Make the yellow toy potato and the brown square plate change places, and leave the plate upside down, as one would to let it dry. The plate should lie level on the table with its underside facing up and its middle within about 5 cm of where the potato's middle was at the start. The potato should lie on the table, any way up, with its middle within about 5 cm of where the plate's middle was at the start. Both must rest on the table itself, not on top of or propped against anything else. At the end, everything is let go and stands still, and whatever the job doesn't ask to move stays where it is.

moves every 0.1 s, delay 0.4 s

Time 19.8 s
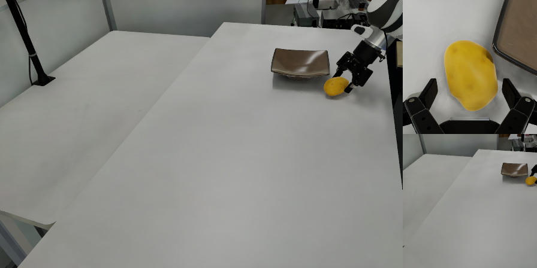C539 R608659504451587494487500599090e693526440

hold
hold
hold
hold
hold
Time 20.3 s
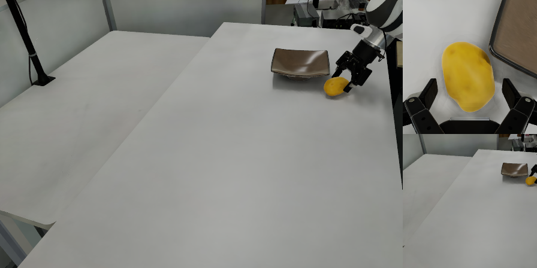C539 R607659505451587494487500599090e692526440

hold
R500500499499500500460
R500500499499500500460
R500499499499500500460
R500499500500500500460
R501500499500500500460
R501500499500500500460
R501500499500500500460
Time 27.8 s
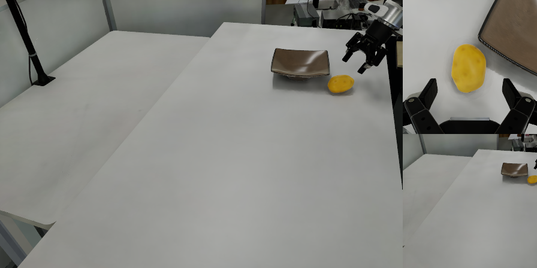C539 R617644510448584488476499597090e709527435

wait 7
R497506499
R494512498
R488523497
R482532497500499499500
R481537499500499497500
R482538501501499496500
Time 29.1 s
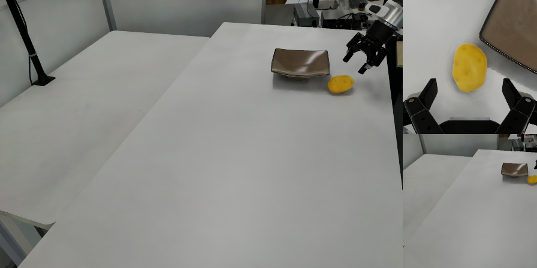C539 R617644509447584488477499597090e709527435

R485532504502499495500
R488526507502498496500
R490517509502498497500
R492512510502499497500
R494507510502499498500
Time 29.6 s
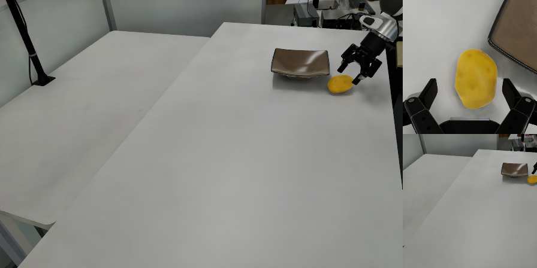C539 R612653506446583486478501597090e702527440

R494504508
R495502507
R495501506
R495500506
R494500506
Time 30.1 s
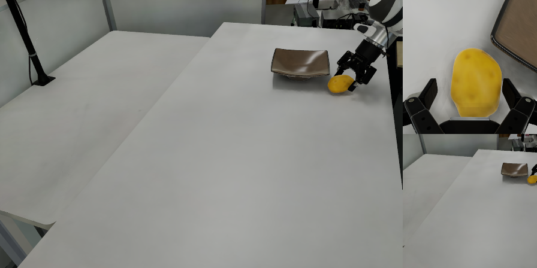C539 R610659506448584487477501597090e693526442

R495501505
R497502503
R499502501
hold
hold
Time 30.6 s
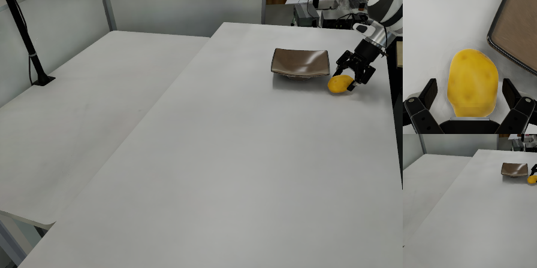C539 R610659507448584487477500597090e692526442

hold
R500498499
R500498499
hold
hold
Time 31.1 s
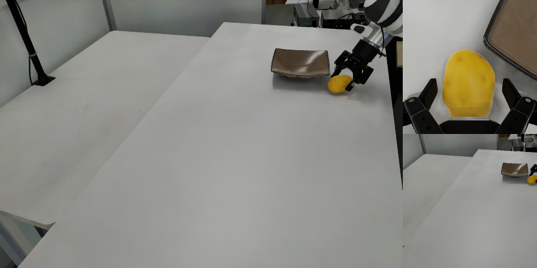C539 R609660508449585488476500597090e689526442

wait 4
R500499499500500500460
R500499499500500500460
R501500499500500500460
R501500499500500500460
R501501499500500500460
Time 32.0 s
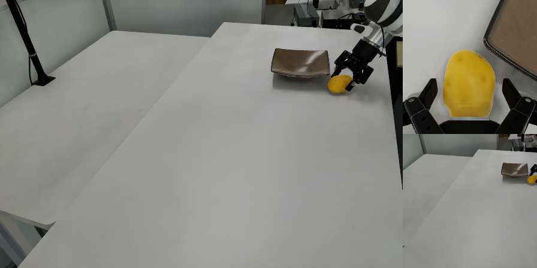C539 R609660508449585487476500597090e689526442

R501501499500500500460
R501501499500500500460
R501501499
hold
hold
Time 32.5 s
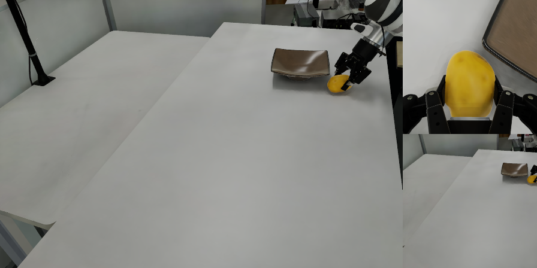C539 R609659508448585487476500597061e690526442

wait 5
R502496499
R504491499
R509479499
R513468500
R517451504500504500490
R519439506499508501490
R524441524499517502490
R528449540499525502490
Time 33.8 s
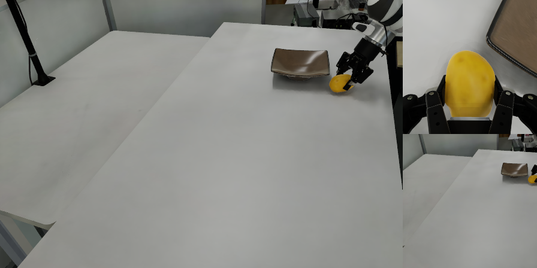C539 R610658507449585487475500597061e692526442

R530470552499531501490
R529487559498534499490
R526499565499535498490
R523505569499536497490
R523513575499537497490
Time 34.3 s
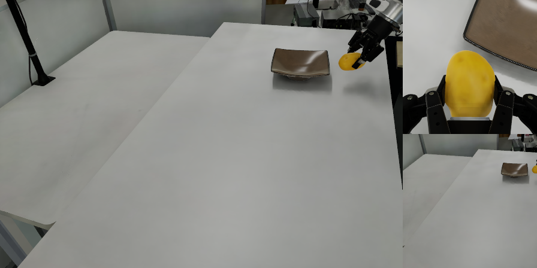C539 R619640516446584496491499600061e709527433

R524519579498538496490
R519531571499533496490
R512541562499527496490
R504545546500517495490
R501544537502510493490
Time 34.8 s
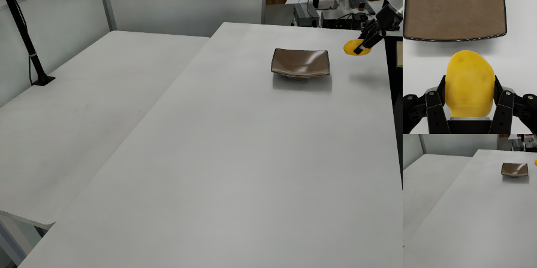C539 R630638537447583518533501594061e705527433

R499536529503505493490
R496529522502502494490
R496520518502500496490
R495513515502499497490
R494507514
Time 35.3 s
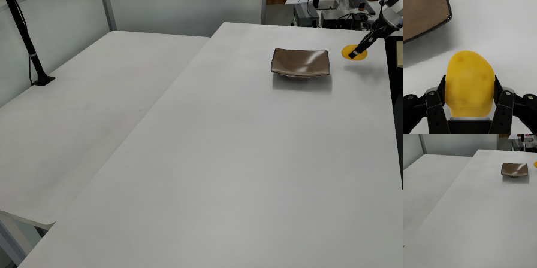C539 R635651550453584529558504581061e684527443

R495504512
R495501511
R496499511
R496499510
R496499509
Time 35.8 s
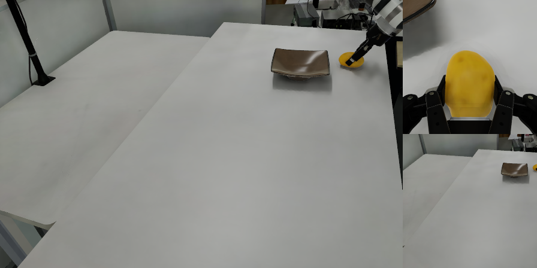C539 R635659553457585530558502581061e671530447

R496499509
R496499508
R498500506
R499500504
hold
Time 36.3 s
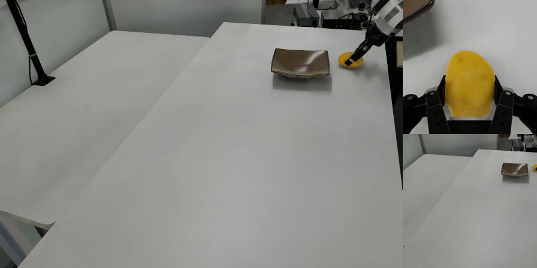C539 R634659554457585530558501581061e669530447

hold
hold
hold
hold
R499499498
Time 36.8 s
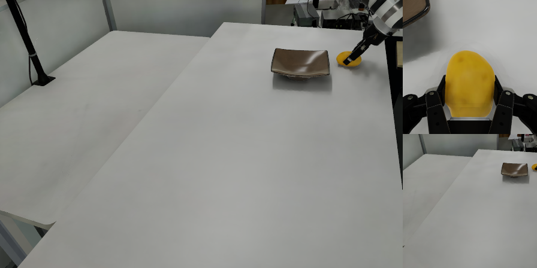C539 R633659556457585531558500582061e667531448

R499499498
R499499498
R499499498
R499499498
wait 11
R501500501500501500530
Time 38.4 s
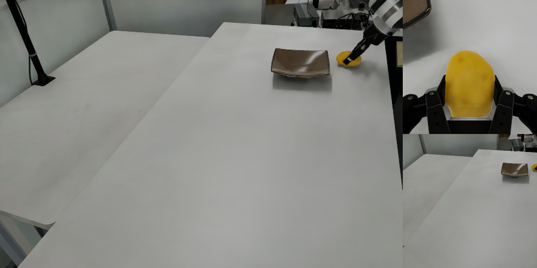C539 R633659555457585531558500581061e667531448

R501500501500501500530
R501500501500501500530
R501500501500501500522
R501500501500500500508
hold
hold
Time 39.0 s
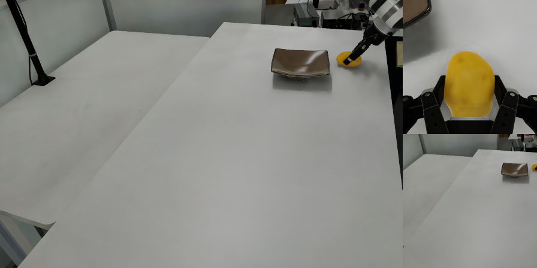C539 R633659555457585530558500581075e667531448

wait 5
R500491500
R500483500
R500468500497503500500
R500455499495505500500
R498449496489512503500
R496449492483517506500
R494455486479521509500
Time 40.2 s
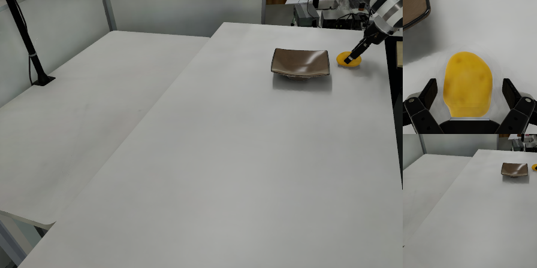C539 R634658556457585530559501581090e668531447

R494461481476522510500
R493468478476522512500
R491473476476522512500
R488482472477521513500
R486489469477520514500
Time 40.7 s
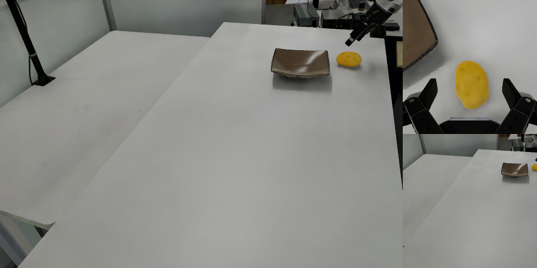C539 R633642557459588525570513570090e685527443

R485495467478520516500
R483499464479520518500
R482503462481520521500
R481504461483520523500
R479509463486520525500
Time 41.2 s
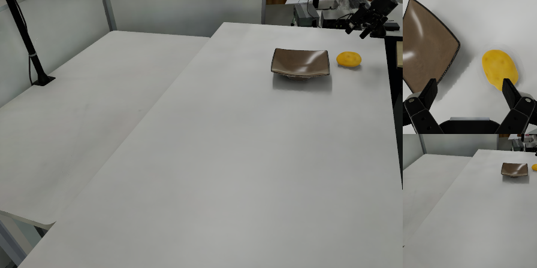C539 R629632548447584512581545537090e697526439

R476514465488519526500
R476523471492516525500
R478529478494514522500
R483531487497511517500
R486530494499508512500
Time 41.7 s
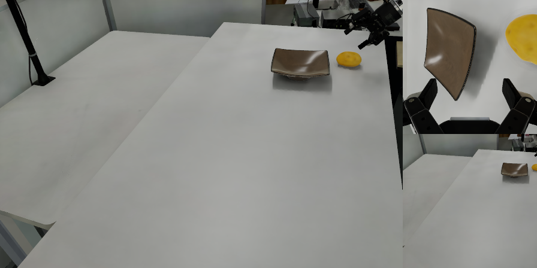C539 R623632538429569512570572504090e705527437

R490523499500504506500
R492517501
R495511503
R496507504
R497504505
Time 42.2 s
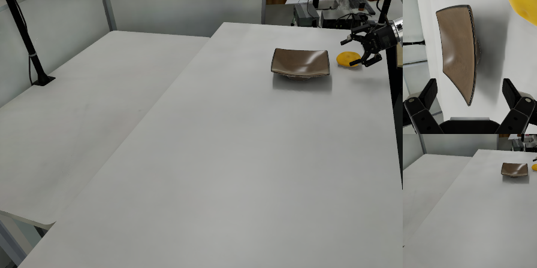C539 R616641531416549521547587487090e711530444

R497503505
R498503504
R498503504
R498503503
R499503502
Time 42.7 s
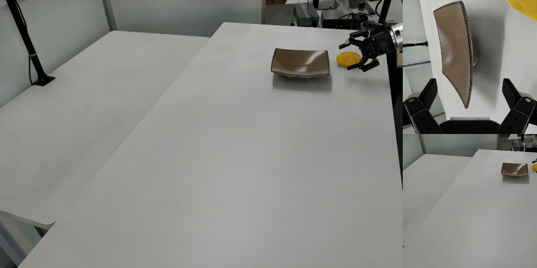C539 R615644531415547522545588486090e709530447

R499502501
hold
hold
hold
hold
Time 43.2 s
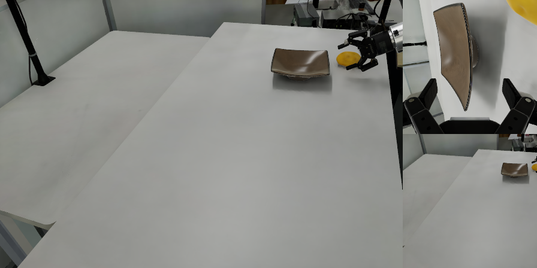C539 R614644531415548522546588488090e707530447

hold
R496501501500500501460
R491504502500500501460
R482510504500500500460
R476515506500500499475
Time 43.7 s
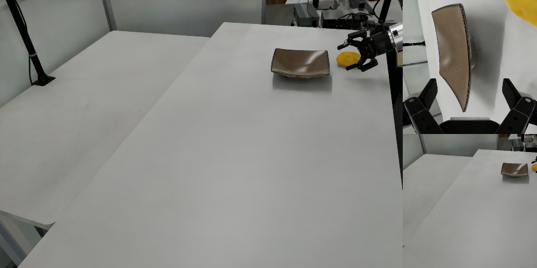C539 R614645532415549522547587488090e705529447

R479514506501499497491
R479513507501499496500
R480511508502499496500
R482511507
R486513505
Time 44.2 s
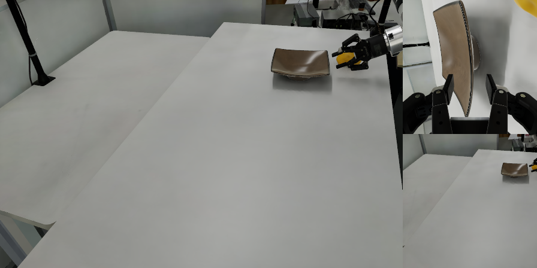C539 R610647532414546522544589486048e700529450

R490512503
R494510502
R497508501
R499507501
R499506500
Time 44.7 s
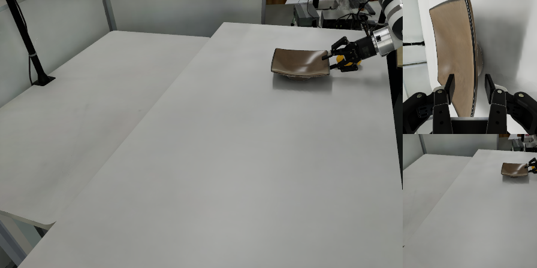C539 R602650535415548522547588490046e693530455

R499506499
R499506499
R499505499
R500503500
hold
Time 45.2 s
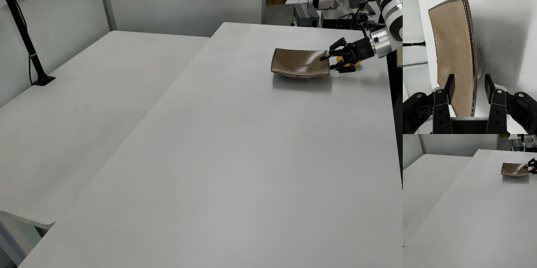C539 R601651535415547522546588489046e696532458

hold
hold
hold
hold
hold
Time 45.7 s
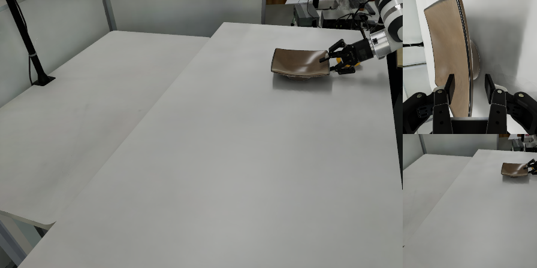C539 R601652535415548522547588488046e697533460

R501499499500500500460
R501499499500500500460
R501499499500500500460
R501499499500500500472
R501499499500500500489
R501499499500500500492
